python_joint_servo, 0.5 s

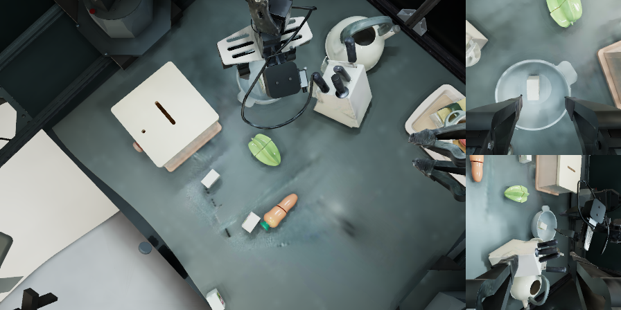R joints -38 -25 35 46 52 30, 99 -129 265, -15 75 -64, 2 65 76, 55. L joints 18 -3 29 -8 56 50, 86 140 110, -9 -15 -98, -88 47 0, 51. Camera -123 10 713, 9 9 -99, 70 -72 0
right.servo_j([-0.667, -0.443, 0.611, 0.801, 0.903, 0.518])
right.gripper.move(0.055)
left.servo_j([0.320, -0.046, 0.503, -0.145, 0.981, 0.869])
left.gripper.move(0.051)

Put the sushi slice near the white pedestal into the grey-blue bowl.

right.servo_j([-0.650, -0.435, 0.626, 0.799, 0.915, 0.516])
right.gripper.move(0.056)
left.servo_j([0.075, -0.038, 0.382, -0.123, 0.993, 0.573])
left.gripper.move(0.052)
